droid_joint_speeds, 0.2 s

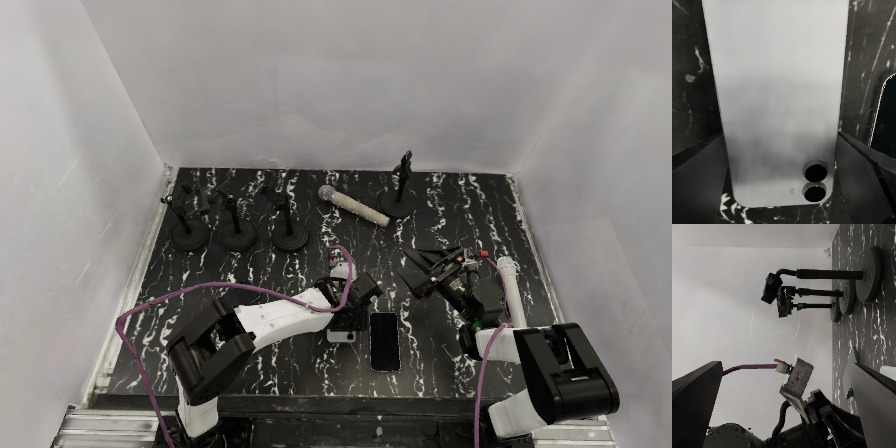R joints 8 91 20 72 -28 92, 346 -141 176, 80 60 0, -1 1 -100, 90. L joints -54 107 71 -37 -18 -52, 248 11 39, 42 -5 -90, 0 -100 5, 71. Camera -82 36 943, 57 -1 -82, 1 -100 2

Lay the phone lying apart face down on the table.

[0.00, 0.00, 0.00, 0.00, 0.00, 0.00, 0.00, -0.01, 0.06, -0.04, 0.10, -0.01, -0.01, 0.67]
